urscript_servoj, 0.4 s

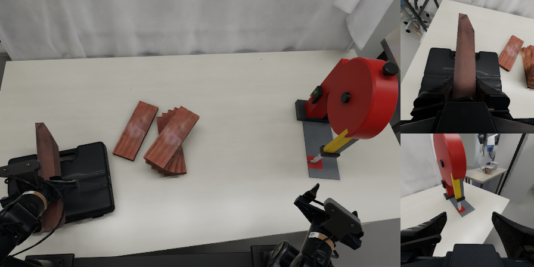R joints -39 5 -4 -3 25 4, 133 -416 197, 70 -62 -34, -66 -75 0, 100. L joints -19 55 -17 36 30 -60, 215 293 131, 58 12 -80, 24 -97 3, 40. Camera -9 -7 869, 44 -11 -89, -5 -99 10
servoj([-0.6862, 0.0821, -0.0673, -0.0582, 0.4359, 0.0667]) # right
rq_move(0) # right
servoj([-0.3387, 0.9523, -0.3043, 0.6208, 0.5311, -1.0516]) # left
rq_move(153) # left

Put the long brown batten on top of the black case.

servoj([-0.3663, 1.0235, -0.2295, 0.7791, 0.4684, -1.2167]) # left
rq_move(204) # left
